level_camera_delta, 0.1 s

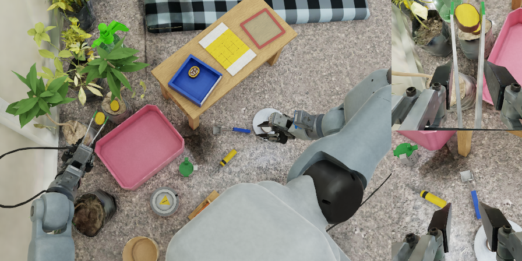R 211 1246 322, -62 77 15, 25 1 97, 32. L -337 1177 272, 8 63 77, 85 36 -38, 31. Camera 1436, 0 97 25, 100 0 0

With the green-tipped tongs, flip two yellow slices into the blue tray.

R500500500500500500501 L520478508505514511489
